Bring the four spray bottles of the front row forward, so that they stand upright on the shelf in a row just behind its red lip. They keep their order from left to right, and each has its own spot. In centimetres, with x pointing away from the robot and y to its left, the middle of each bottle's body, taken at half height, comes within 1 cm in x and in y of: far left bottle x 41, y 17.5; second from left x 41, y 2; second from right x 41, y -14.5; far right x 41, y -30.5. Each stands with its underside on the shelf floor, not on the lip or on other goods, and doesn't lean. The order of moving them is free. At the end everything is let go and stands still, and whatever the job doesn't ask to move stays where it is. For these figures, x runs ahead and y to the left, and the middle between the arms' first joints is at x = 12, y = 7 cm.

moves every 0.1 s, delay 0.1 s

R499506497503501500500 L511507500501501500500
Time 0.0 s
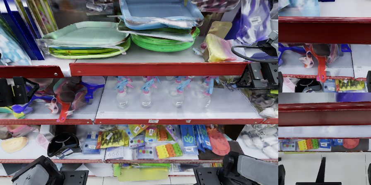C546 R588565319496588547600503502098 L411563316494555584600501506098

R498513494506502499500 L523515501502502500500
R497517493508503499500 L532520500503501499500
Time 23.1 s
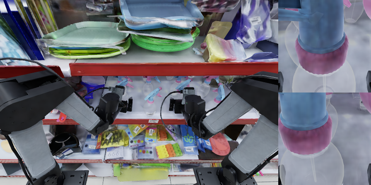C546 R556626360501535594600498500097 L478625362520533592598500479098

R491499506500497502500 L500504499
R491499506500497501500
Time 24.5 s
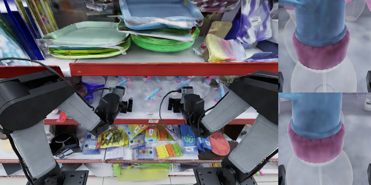C546 R554626361498535594600499503097 L478626362520534592598501479098

hold
hold
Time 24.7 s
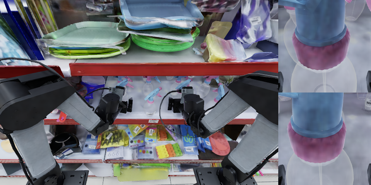C546 R554626361498535594600499503097 L478626362520534592598501479098

hold
hold
R500499500500500500460 L500500499500500500460
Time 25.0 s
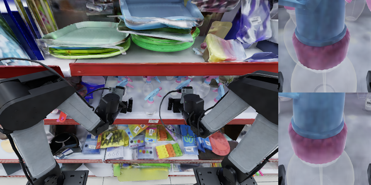C546 R554626361498535594600499503097 L478626362520534592598501479098

R500499500500500500460 L500500499500500500460
R500499500500500500477 L500500499500500500477
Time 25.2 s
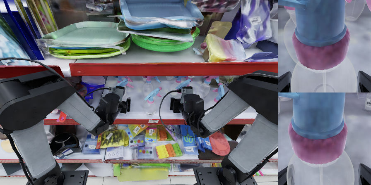C546 R554626361497535594600499503069 L478626362520534592598501479070

R500499500500500500491 L500500499500500500492
R500499500500500500492 L500500499500500500492
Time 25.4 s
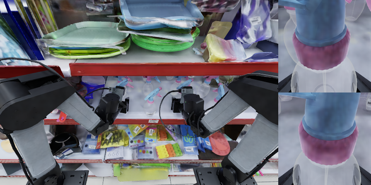C546 R554626361497535594600499503062 L478626362520534592598501479062

R500499500500500500492 L499500500500500500492
R500488498501502500490 L498490495
R500477495501505501490 L497479490499500501490
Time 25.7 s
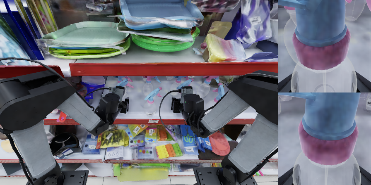C546 R554626361497535593600499503061 L478626362520534592598501479062

R503480481501506500490 L494479477
R506484471503507501490 L492481467501500499490
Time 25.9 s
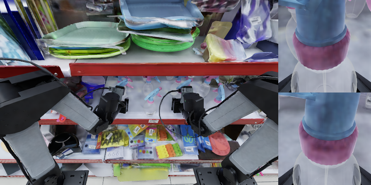C546 R553624360498538593600497503061 L477625361519537591598502478062

R512496464501508500490 L491490463500499500490
R516508459498509499490 L489498463
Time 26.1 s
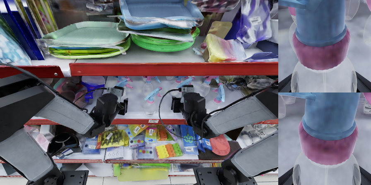C546 R552621356499536593600498502061 L477622355521537591597503476062

R515508463500510500490 L489498466501497499490
R514506468502510501490 L489500470501496498490
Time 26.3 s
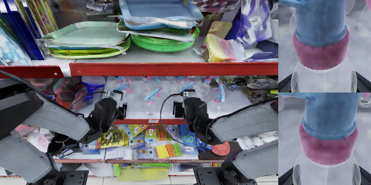C546 R553622350500537593600497501061 L476623349522538590597504475062

R514506477501509500490 L490498480502495498490
R515509485501508500490 L492501490502495497490
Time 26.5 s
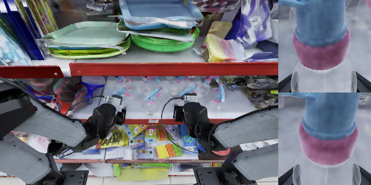C546 R554622345502537593600497499061 L476624344522539590596505474062

R513511491501506500490 L493504496502495497490
R511512493500505499490 L493507497501496498490
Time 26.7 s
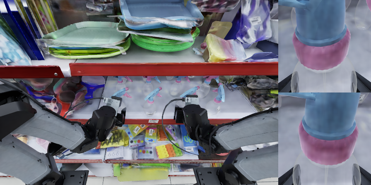C546 R554623344504536593600498496061 L476623343522536591597504475062

R510515492499504498490 L493513496499497500490
R509512493500503499490 L494512496
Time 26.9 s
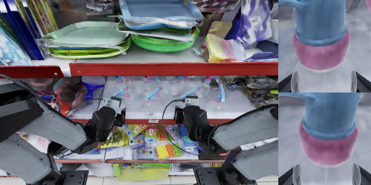C546 R555624344505536593600498495061 L475625343521535591597503476062

R509513492499503499490 L494511497
R506507496500503499490 L497505499500498499490
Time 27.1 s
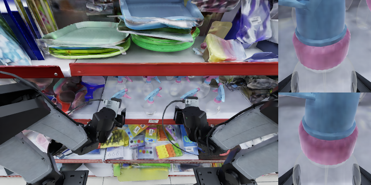C546 R555625344505535593600498495061 L475626343521535591597503476062

R502500500501503501490 L501499502501498498490
R502500499
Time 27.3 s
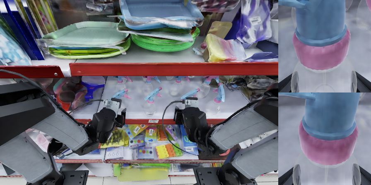C546 R555626344506535594600498495061 L475626343521534591597502476062

R502500499
R502500499
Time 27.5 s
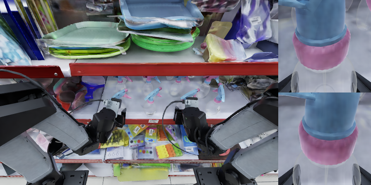C546 R555626344506535594600498495061 L476626343521534592597502477062

R503500499
R503500499
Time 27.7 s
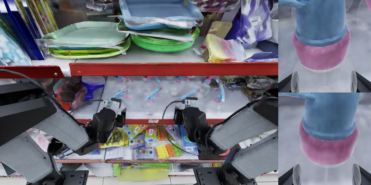C546 R555626344506535594600499495061 L476626343521534592597502477062

R503500499
R503500499
